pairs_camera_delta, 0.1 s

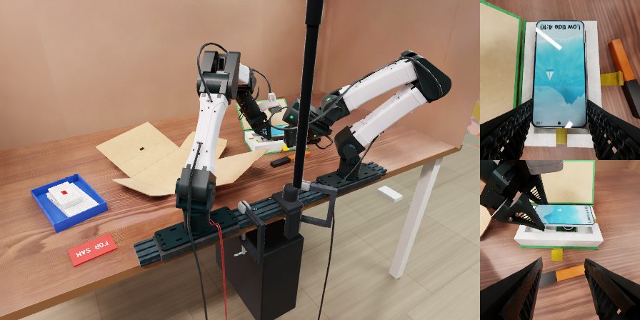R 180 -71 1107, -24 12 96, 96 -14 26, 56. L 93 -104 1215, 49 67 56, 26 50 -83, 71. Camera 565, 0 -87 -49

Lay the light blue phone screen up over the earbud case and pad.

R: position x=+0 y=+0 z=+0 rotation rx=+0.0 ry=+0.0 rz=+0.1 | L: position x=-5 y=+7 z=+0 rotation rx=-1.0 ry=-0.5 rz=-0.1 grip=-42
